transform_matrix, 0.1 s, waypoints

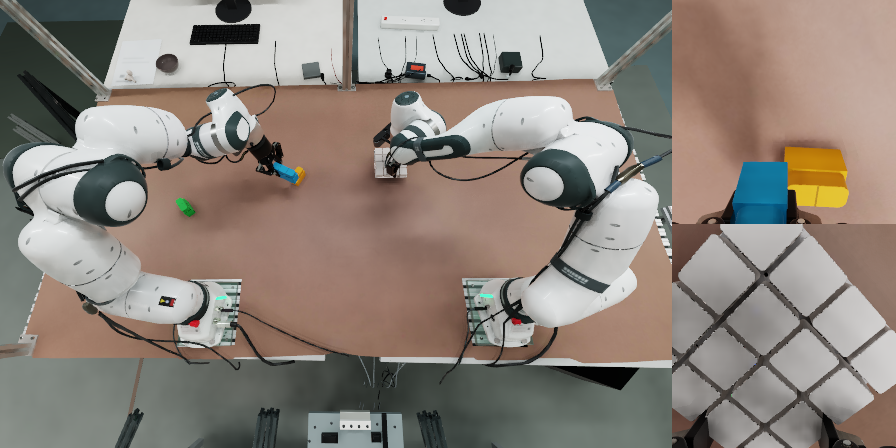R 509 -208 52, -12 -12 -98, 70 -72 0, 72. L 483 270 111, -16 -31 -94, 89 -46 0, 33. Camera -46 36 1054, 31 2 -95, -1 -100 -2
right matrix: 0.705 0.698 -0.123 0.509 0.687 -0.716 -0.124 -0.208 -0.175 0.003 -0.985 0.052; gripper: 0.072
left matrix: 0.431 0.888 -0.163 0.483 0.833 -0.460 -0.308 0.270 -0.348 -0.003 -0.937 0.111; gripper: 0.033

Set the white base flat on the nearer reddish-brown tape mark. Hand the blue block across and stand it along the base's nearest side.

right matrix: 0.707 0.696 -0.122 0.512 0.685 -0.718 -0.124 -0.195 -0.175 0.004 -0.985 0.028; gripper: 0.032
left matrix: 0.408 0.900 -0.153 0.476 0.845 -0.436 -0.311 0.251 -0.347 -0.003 -0.938 0.115; gripper: 0.000
